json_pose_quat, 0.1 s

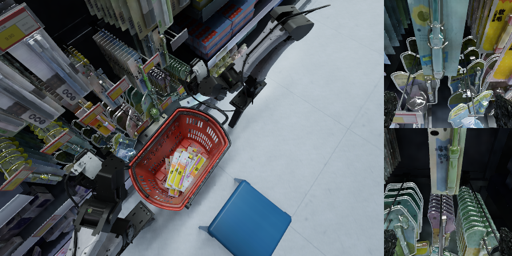R 231 -204 569, 97 -2 -23, -1 -100 5, 85. L 218 284 605, 91 -1 -42, -1 -100 0, 83. Camera -117 162 1239, 24 -27 -93, -75 -66 0
{"right": {"position": [0.231, -0.204, 0.569], "rotation": [0.025, 0.784, 0.012, 0.620], "gripper": 0.085}, "left": {"position": [0.218, 0.284, 0.605], "rotation": [0.002, 0.842, -0.007, 0.539], "gripper": 0.083}}

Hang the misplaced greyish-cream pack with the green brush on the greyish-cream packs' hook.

{"right": {"position": [0.236, -0.209, 0.578], "rotation": [0.005, 0.781, 0.008, 0.625], "gripper": 0.084}, "left": {"position": [0.218, 0.284, 0.604], "gripper": 0.084}}
